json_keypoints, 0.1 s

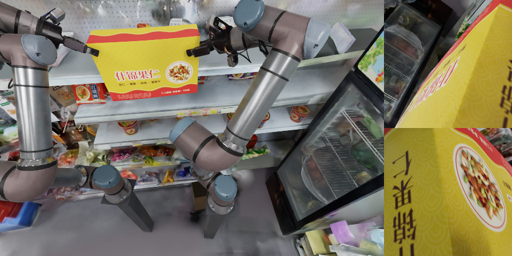R 327 -109 496, 34 85 -40, -91 41 8, 88. L 250 245 503, 37 -73 -58, 74 61 -29, 88. Camera -369 -174 851, 64 6 -77, 10 -100 0
{"right": {"points": [286.4, -210.5, 544.4, 376.4, -130.4, 491.6, 278.5, -86.8, 500.5]}, "left": {"points": [206.1, 331.7, 572.9, 290.0, 277.4, 487.4, 210.9, 211.7, 519.1]}}

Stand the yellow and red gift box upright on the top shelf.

{"right": {"points": [294.5, -177.3, 584.0, 383.3, -96.0, 531.3, 285.2, -54.0, 539.6]}, "left": {"points": [214.2, 360.4, 610.7, 299.0, 305.3, 526.8, 219.7, 240.0, 558.3]}}
